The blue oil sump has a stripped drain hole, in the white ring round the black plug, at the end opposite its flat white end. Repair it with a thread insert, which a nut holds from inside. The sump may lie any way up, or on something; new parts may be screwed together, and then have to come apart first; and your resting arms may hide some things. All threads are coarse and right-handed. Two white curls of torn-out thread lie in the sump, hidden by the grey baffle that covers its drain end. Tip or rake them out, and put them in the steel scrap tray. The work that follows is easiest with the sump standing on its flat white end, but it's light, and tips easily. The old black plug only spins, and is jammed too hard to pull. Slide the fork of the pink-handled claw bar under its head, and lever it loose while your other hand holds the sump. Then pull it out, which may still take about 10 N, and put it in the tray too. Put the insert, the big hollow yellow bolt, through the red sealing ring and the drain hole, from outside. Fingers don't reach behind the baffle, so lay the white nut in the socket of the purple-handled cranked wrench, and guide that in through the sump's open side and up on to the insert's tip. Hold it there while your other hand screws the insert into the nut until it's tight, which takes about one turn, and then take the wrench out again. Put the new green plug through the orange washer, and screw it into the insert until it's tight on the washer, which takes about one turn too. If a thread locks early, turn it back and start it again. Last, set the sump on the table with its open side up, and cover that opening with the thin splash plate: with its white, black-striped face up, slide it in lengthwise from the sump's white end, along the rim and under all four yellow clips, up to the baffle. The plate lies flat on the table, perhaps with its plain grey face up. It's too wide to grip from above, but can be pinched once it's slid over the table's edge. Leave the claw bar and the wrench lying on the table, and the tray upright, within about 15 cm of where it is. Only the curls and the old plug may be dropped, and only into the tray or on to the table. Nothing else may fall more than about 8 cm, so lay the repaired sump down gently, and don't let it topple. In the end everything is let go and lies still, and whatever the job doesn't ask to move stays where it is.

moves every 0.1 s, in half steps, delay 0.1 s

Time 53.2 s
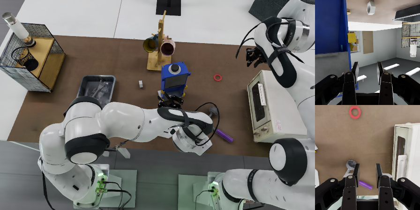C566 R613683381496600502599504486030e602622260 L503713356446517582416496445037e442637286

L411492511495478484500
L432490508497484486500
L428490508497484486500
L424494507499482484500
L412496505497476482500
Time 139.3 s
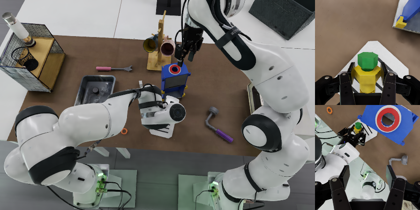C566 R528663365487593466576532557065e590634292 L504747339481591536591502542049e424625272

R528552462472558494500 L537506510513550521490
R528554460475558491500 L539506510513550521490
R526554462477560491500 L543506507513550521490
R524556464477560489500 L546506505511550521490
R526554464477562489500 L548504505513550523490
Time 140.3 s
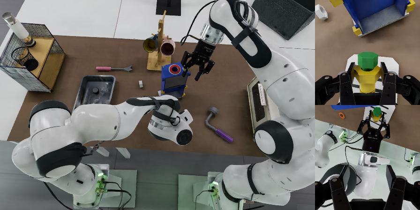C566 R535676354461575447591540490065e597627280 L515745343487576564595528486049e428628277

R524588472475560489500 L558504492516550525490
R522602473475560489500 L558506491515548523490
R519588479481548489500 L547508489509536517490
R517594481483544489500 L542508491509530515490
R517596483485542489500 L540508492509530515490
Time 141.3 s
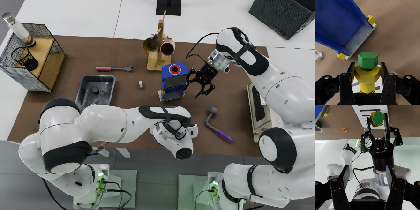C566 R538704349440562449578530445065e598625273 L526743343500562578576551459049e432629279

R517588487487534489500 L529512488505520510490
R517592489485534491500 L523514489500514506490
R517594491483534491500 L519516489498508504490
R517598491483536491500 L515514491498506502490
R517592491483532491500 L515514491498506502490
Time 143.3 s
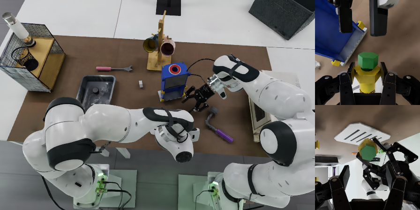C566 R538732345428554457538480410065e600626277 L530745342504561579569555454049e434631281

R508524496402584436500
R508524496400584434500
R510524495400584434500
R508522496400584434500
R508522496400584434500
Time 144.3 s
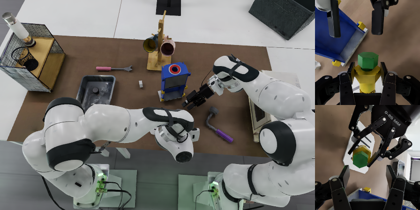C566 R537732345428554457442419495065e600626277 L530744342504561579570555454049e434631281

R510522495491516487500
R510522495495512488500
R508522496497510488500
R508516494497508490500
R506508494500504494500
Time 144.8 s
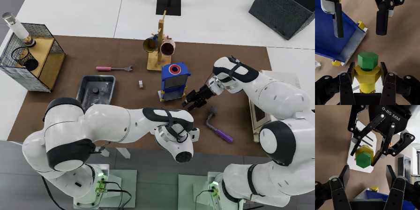C566 R538735345428556459438422503065e600626277 L530745342504561579569555454049e434631281

R504500494
R504496496
R502496498
hold
hold
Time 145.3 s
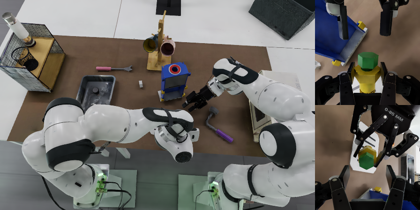C566 R539735344429557460436423503065e599626275 L530744342504561579569555454049e434631281

hold
hold
hold
hold
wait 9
R498498504
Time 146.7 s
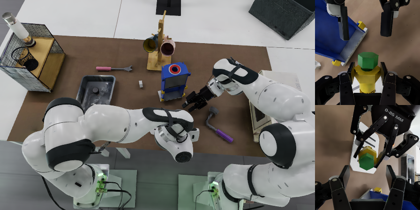C566 R539735344428557460437423503065e599626275 L530744342504561579569555454049e434631281

R498498504
R498498504
hold
hold
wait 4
R490506495502500502483
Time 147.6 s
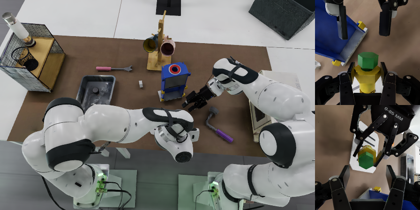C566 R538735344428557460437423503065e599626276 L530744342504561579569555454049e434631281

R481512489502498504483
R481514489502498504486
R481518485
R485518485
R485518485
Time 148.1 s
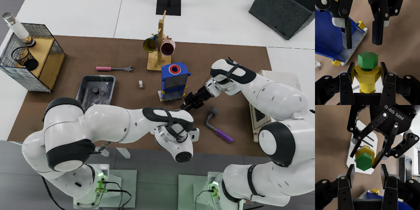C566 R535737344428556459439421501048e599626277 L530744342504561579570555454049e434631281

R491514487
R491514487
R491514485
R489514485
R489514485
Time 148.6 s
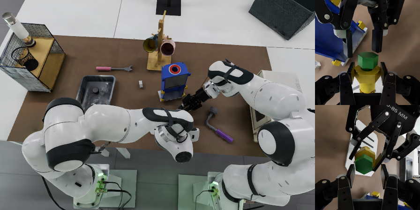C566 R533738343428556459439421501048e599627278 L530744342504561579570555454049e434631281

R493512486
R497508488
R502506492
R502504492
R502504492
R502504492
R502504492
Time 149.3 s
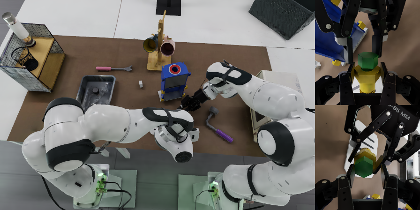C566 R532740342428556459439421501048e599627278 L530744342504561579570555454049e434631281

R502502494
R502498496
R504496498
R504496500
R504496500
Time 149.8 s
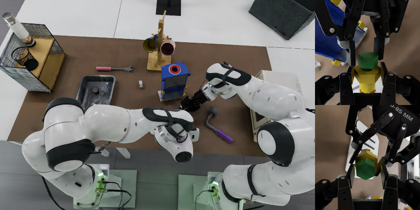C566 R532740341428556459439421501048e598626277 L530744342504561579570555454049e434631281

R502496500
hold
hold
hold
hold
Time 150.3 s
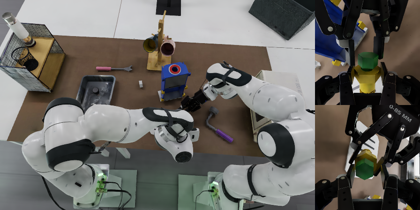C566 R532740341428556460438421501048e598626277 L530744342504561579570555454049e434631281

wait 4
R500500498500500502460
R502500496500500502460
R502502496500500502460
R502500496500500500466
R502498496531474518469 L502500498494504496490
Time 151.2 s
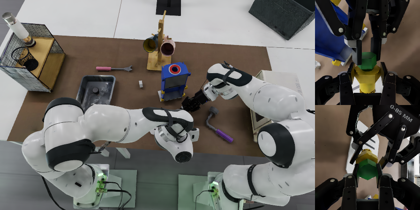C566 R532740341427556460439421502031e598626276 L530745342504561579570555454049e433630280

R502498498562450534470 L502500498488508493490
R502496498587432549470 L502500498483512491490
R498494498597422554490 L500498498481516491490
R496494496602418556490 L500498496481518491490
R496494496604416558490 L498498494481518491490
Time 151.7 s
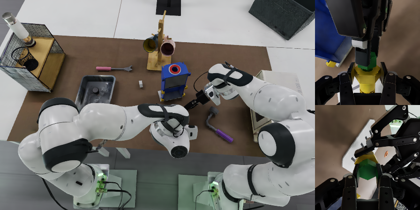C566 R533740341427556462470423444031e599626276 L530745342513568573570546445049e430629279

R496492496604414558490 L500498494481518491490
R498492496606412558490 L502496494482518493490
R498492496606412558490 L502498492482518493490
R498492496606412558490 L504498492481520491490
R498490496606412556490 L504498492481520491490
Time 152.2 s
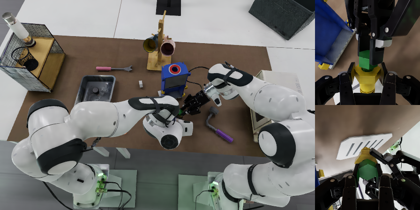C566 R533741341426556462531478407031e599626276 L530745342524575562567534434048e426627278

R500490498606412556490 L506496494481518491490
R500490498606412556490 L506496494481518491490
R500490498606412556490 L506496494481518489490
R500490498606412556490 L506496496481518487490
R500490498608412558490 L506496496479516487490
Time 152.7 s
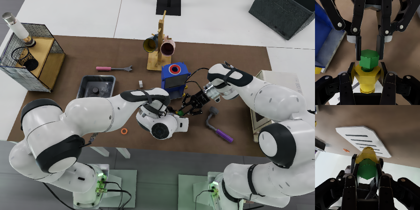C566 R533740341426556462567550445031e599626276 L530746341535580550561521424049e424627279

R500490498608412558490 L506496496479516487490
R500490498608412558490 L506496496481516489490
R502492498608412556490 L506496498481518489490
R504492498608412556490 L508498498481518489490
R504494498608414556490 L508500498483518489490
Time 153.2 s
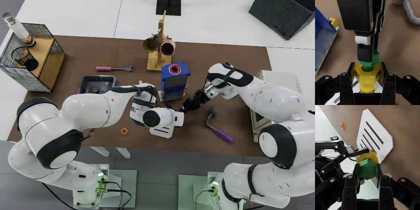C566 R533739342426555461548583528031e599626276 L530745340544583536555506417048e421627281

R506496498608414556490 L510500497483518487490
R506498498608414556490 L510500495481520487490
R508498498608414556490 L510500495481520487490
R508498498608416556490 L512500495479520485490
R508498498608416558490 L514498495477520485490
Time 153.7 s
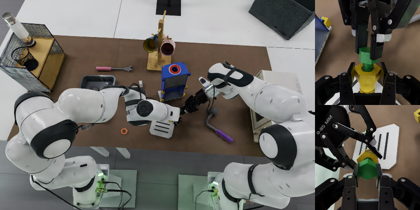C566 R533739342427556461489548587031e599626275 L530745340551583524548496412048e414629290

R508498498608416558490 L514498495475520485490
R508498498608416558490 L516496495475520485490
R506498498575440540490 L518494497481516487490
R504498498543464523490 L522490499487512491490
R504498500521482511490 L522490499492508494490
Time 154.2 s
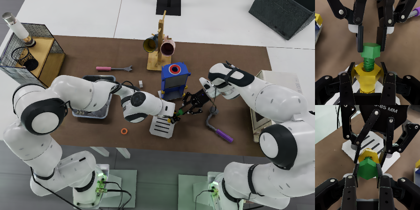C566 R534739342427556461446488583031e599626275 L529746339558581510540482410048e404635303

R504498498510490505490 L520488499498506498490
R504498498506494504490 L518488501
R502498498504494502490 L514490505
L512490505
L512490505
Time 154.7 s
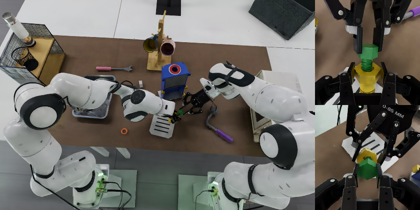C566 R534739342427556461443482580031e599626275 L530746339558581508539481410048e401637306

L512492503
R500498496 L510492503
R498498496 L510492501
R498498496 L510494501
R496500496 L508494502
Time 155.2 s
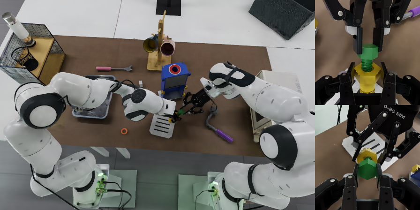C566 R535738342427557461443481580031e599625275 L531746339558581507538481409048e401638307

R496500496 L508494502
R496500496 L506494502
R496500496 L506494502
R506490502 L506494502
R519480509 L506494502
R529470516 L506496500
R537464522
R551478541494498498490 L496506496
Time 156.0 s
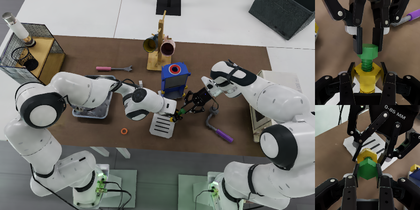C566 R537736343428556460442481579030e600626275 L533743340560580508537481409048e401638307

R562492560490498495490 L490512495
R554500559490498495490 L486514495
R552514569486498497490 L486514497
R553526575484496497490 L486512497
R559532583482494495490 L490510499
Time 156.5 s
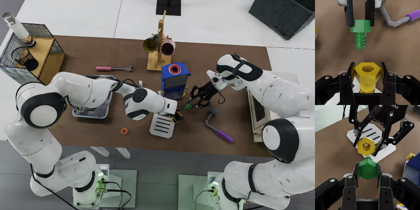C566 R546735351431559457439485577030e604629281 L533744339559580507537481409048e401638307

R562534590482494495490 L492504498
R564536594482494495490 L496500500
R562538594482494495490
R562540594482494495490 L498494502506496504490
R560540593482494493490 L498490502510490507490
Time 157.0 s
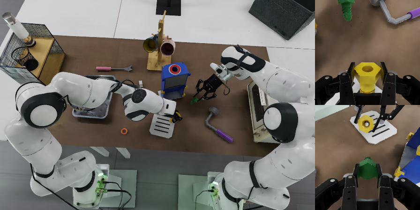C566 R558740365436558450434492575030e612638296 L532745339560580507537480409048e402637306

R555540589484494493490 L498488502515486509490
R549552579486494493490 L496482504525478517490
R540564570486494493490 L496478506533470522490
R527570550488496493490 L495472510542464528490
R516572535490498495490 L495460514548460529490
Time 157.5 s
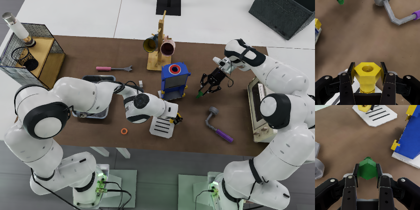C566 R566747376439557445431498573030e617650307 L532746338552583519547491412048e410631294

R507556522492500496490 L495442518554458527490
R505536514494500496490 L495428524556458525490
R505522512496500494490 L496426530553456523490
R507514510496500494490 L494432530549456521490
R506512508496500494490 L492438531545458519490
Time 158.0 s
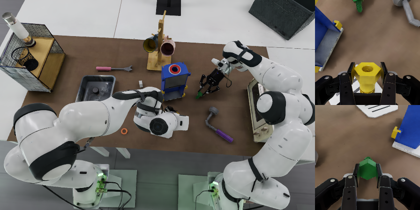C566 R567752378439556444431498573030e618656312 L531739338530580553564524427048e422625272

R506514506496500494490 L494440526545458517490
R504514506 L494436526543460513490
R502512504 L497430524543460509490
R500508502 L499422524542460505490
L500418526542460501490
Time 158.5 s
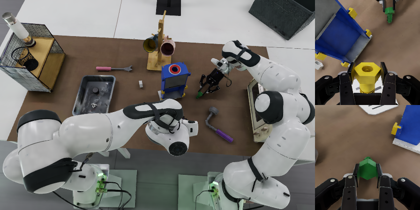C566 R567753379441556442431502572030e618657313 L528727342507562578576547455048e424625268

L502414528538462496490
L500410530535464490490
L502428526525472490490
L500424526523474487490
L496420526523476483490
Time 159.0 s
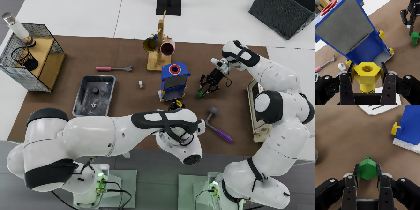C566 R567753379441556442431502572030e618658313 L527712346494544589585550481048e426625269

L494416526523478481490
L492408529525480478490
L490400529527480478490
L486394527527482478490
L484392531527482476490
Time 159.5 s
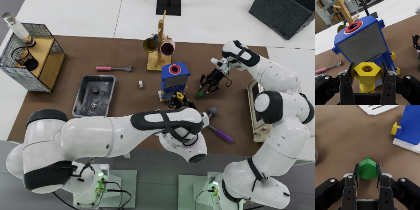C566 R567753379441556442431502572030e618658313 L527697351489533594592538497048e426625267

L482390533526480474490
L480394535527480476490
L479404549527480476490
L480416561525482476490
L478424573525482476490
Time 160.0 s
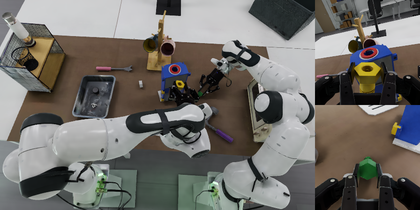C566 R567753379441556442431502572030e618658313 L525680358486520597597522510048e425625265

L484446559517486483490
L484460567515486483490
L488472571513486485490
L489476577511486485490
L491484577509486487490
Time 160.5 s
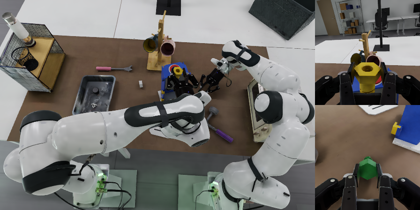C566 R567753379441556442431502572030e618658313 L522671369482511598598510517048e425625268

L494490560505488490490
L495502550506490492490
L496510540504490494490
L496512534504490494490
L496514532504492496490
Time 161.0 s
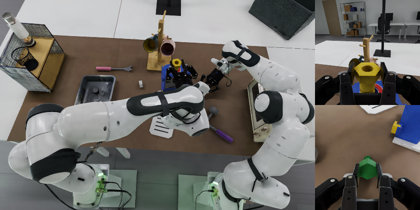C566 R567754379441556442431502573030e618658313 L521671377479509597598504520048e426626274

L498512530504492496490
L496510530504492496490
L496510528504492496490
L496510528504492496490
L495508522502492498490
